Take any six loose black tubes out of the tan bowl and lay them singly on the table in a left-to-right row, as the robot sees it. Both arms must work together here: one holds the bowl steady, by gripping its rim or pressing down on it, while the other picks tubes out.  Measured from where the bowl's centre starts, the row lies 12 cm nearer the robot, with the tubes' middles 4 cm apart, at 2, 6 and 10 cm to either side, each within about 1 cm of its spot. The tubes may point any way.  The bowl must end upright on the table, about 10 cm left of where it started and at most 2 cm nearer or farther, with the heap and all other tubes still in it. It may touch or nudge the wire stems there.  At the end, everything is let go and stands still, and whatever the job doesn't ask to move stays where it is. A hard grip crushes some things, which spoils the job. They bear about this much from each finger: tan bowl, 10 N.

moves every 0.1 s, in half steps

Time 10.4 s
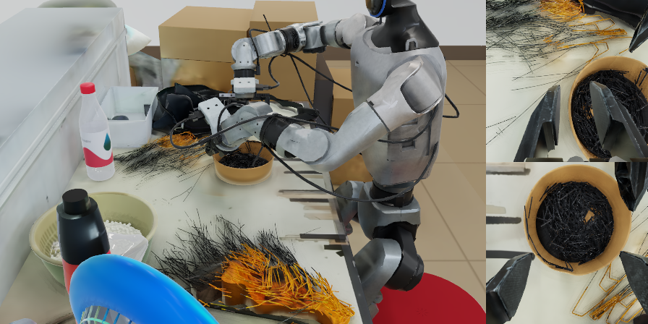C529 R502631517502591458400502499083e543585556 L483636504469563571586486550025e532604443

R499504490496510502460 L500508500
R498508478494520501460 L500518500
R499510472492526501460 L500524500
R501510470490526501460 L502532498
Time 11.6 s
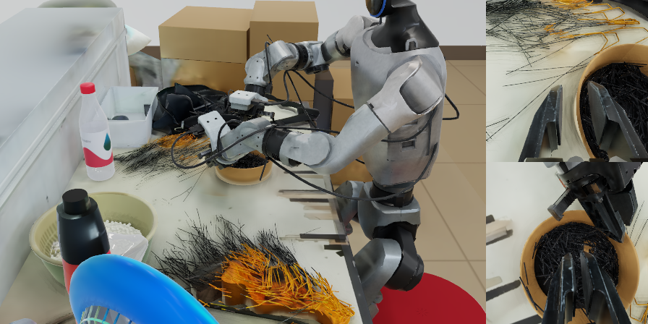C529 R501635503478583449408501540006e544597551 L482644504468562572585486550021e534607444

R501508484496516502500 L506510499498502498495
R501510488498512500500 L506508499498502498495
R503516488498508500500 L504508498498500498495
R505518484498508500500 L502508498498500498495
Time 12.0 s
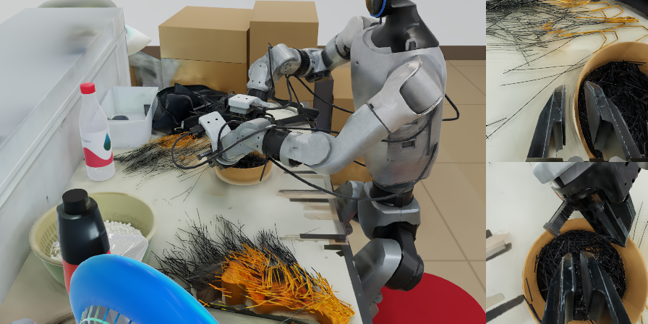C529 R501637500474582449412501547006e544601549 L483644504468562572586486550014e534607444

R505516486498506500500 L502506498498500498495
R503514486498506500500 L502504500498500498495
R503512490 L502500500500500500495
R503514494
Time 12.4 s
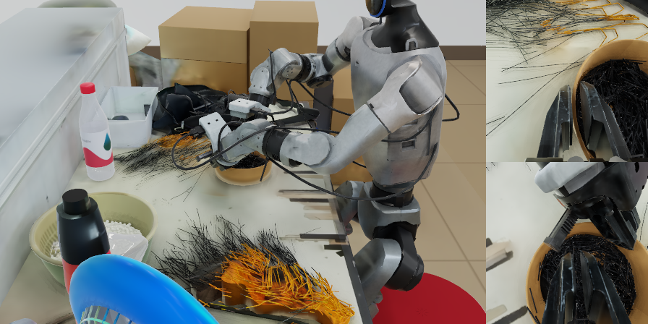C529 R501638498472581448413502550006e545604547 L483645504469562572586486550007e534607444

R504516496
R506520497
R507518495
R504516496
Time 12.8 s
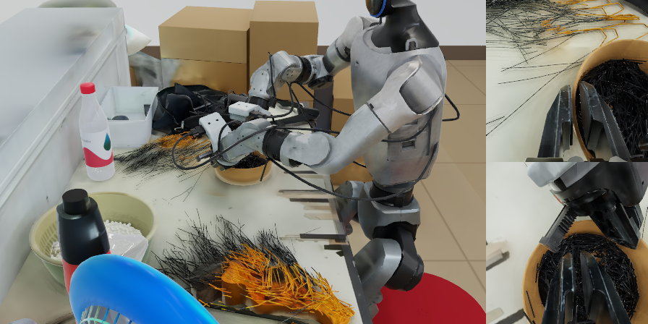C529 R500640498471581449414501551006e545605547 L483645504469562572586486550006e534607444

R506516497
R506518497
R507518495
R507514495
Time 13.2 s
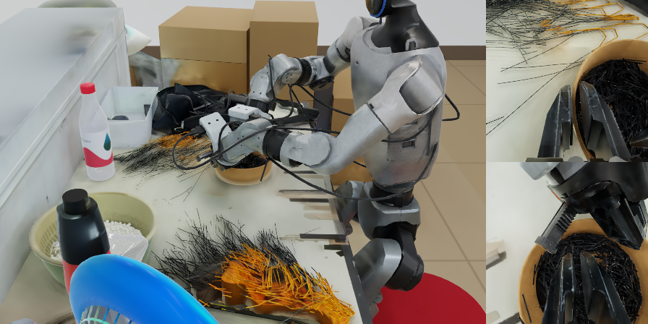C529 R500642498471581449414501551006e546605547 L483645504469562572586486550006e534607444

R506514497
R506514497
R507516495
R509516495
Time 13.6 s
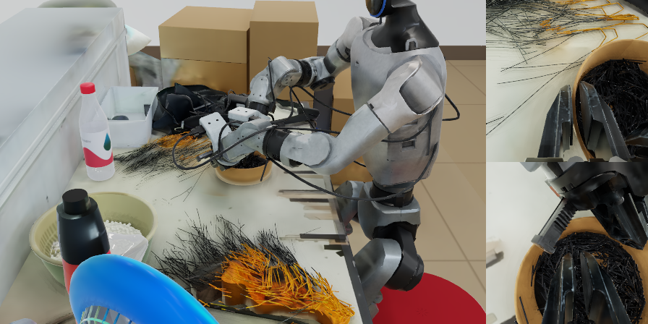C529 R500643498471581449414501551006e546605546 L484645504469562572586486550006e534607444

R509514495
R506510497
R507508495
R508508497
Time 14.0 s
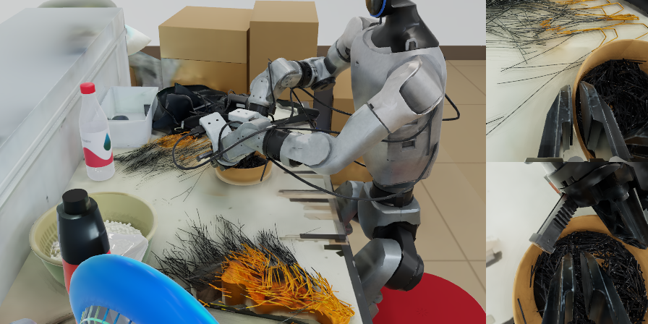C529 R500644498471581449414501551006e546606546 L484645504469562572586486550006e534607444

R509506495
R509506495
R504504496
R504502498
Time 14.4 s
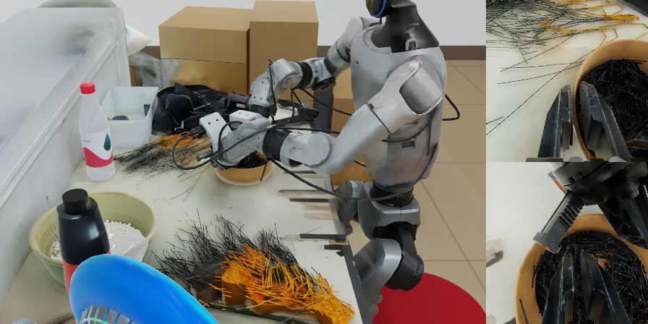C529 R501645497472581449413502550006e547606546 L484645504469562572586486550006e534607444

hold
hold
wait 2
R498504498
R498508498
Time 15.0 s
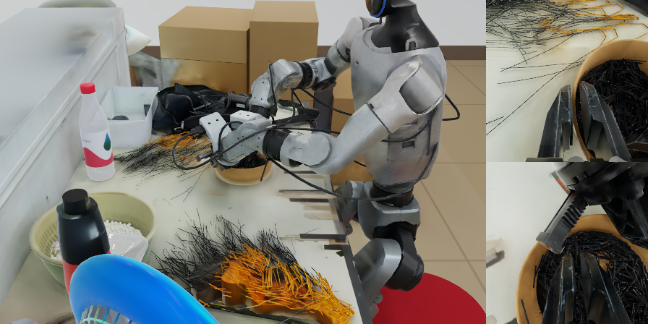C529 R501645497472581449413502550006e547606546 L484645504469562572586486550006e534607444

R496510500
R496510502
R498510502
R500510500
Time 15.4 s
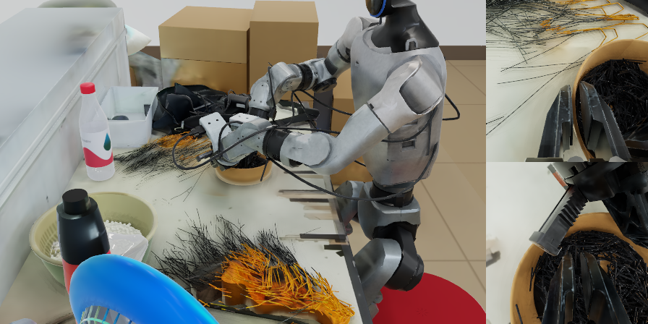C529 R501646497472581449413502550006e547606546 L483645504469562572586486550006e534607444

R500510500
R500510500
R498510500
R498508500
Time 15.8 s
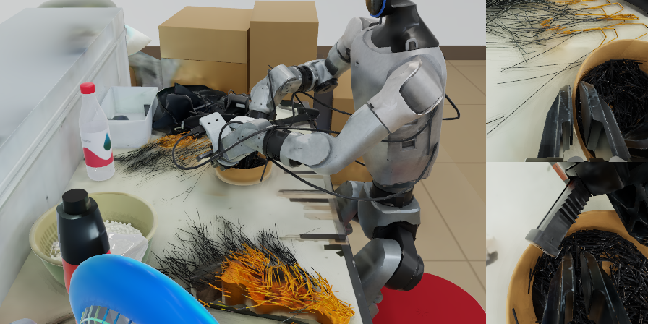C529 R501648497472581449413502550006e547607546 L483645504469562572586486550006e534607444

R500510502
R504510502
R504510502
R504508502
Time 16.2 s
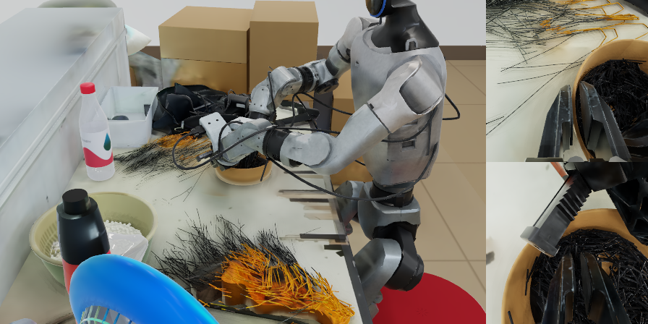C529 R501648497471581448413501550006e548607546 L483645504469562572586486550006e534607444

R504508502
R506508503
R506506503
R506506503
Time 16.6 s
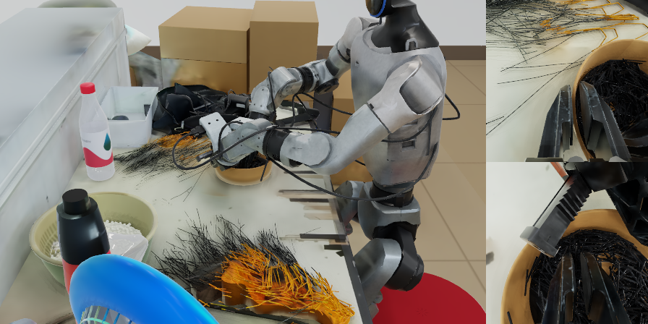C529 R501649497471580448413500549006e548607546 L483645504469562572586486550006e534607444

R506506503
R506506503
R506506503
R504506502
R504506502
R504504502
R502504502
R502504502
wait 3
R500504502
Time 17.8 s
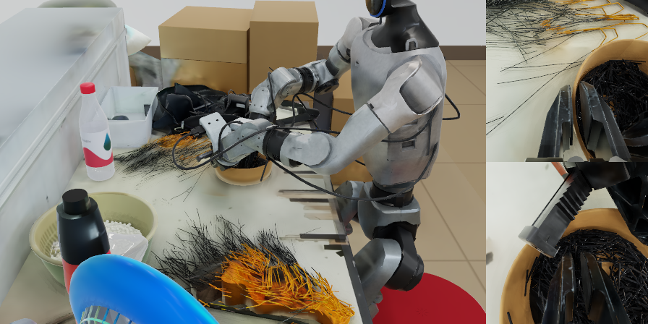C529 R501649497471581448413500550006e548607546 L483645504469562572586486550006e534607444

R500506500
R500504500
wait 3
R500504500
R500506500
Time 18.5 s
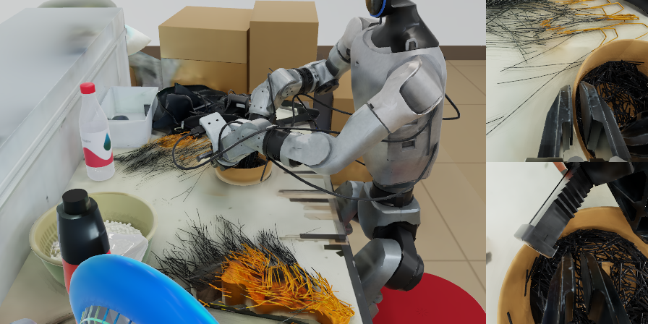C529 R501650497471581448413501550006e548607546 L483645504469562572586486550006e534607444

R500504500
hold
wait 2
R500500500
R498500500
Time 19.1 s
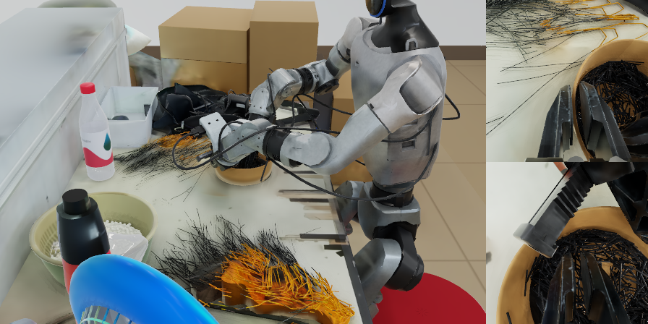C529 R501650497471581448413501550006e548607546 L483645504469562572586486550006e534607444

R500500500500502500495
R500500500500502500495
hold
hold
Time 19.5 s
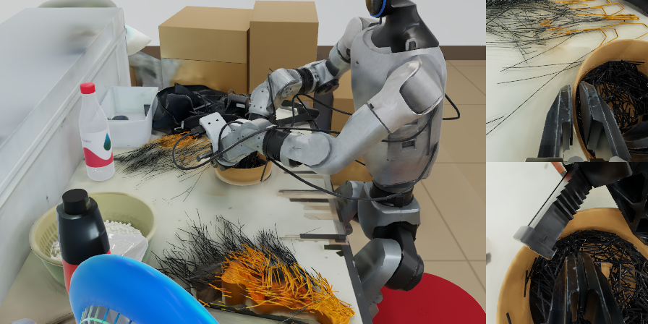C529 R500649497471580448413501550000e548608545 L483645504469562572586486550006e534607444

hold
hold
R500502500500500498508
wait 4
R500496500
R500490500
